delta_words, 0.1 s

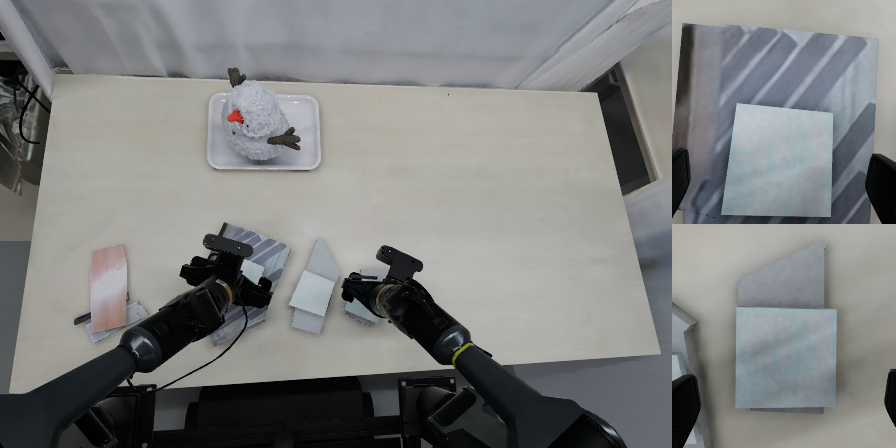R 185 783 57, 3 99 11, 93 2 -38, 98. L -93 776 99, 12 93 36, 95 0 -31, 97. Camera 871, 12 96 26, 99 -13 0

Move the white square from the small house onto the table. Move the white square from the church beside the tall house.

R right 1 down 4 near 3 tipnear 1 tipright 1 open 1 L right 2 up 5 away 3 tipaway 1 open 1
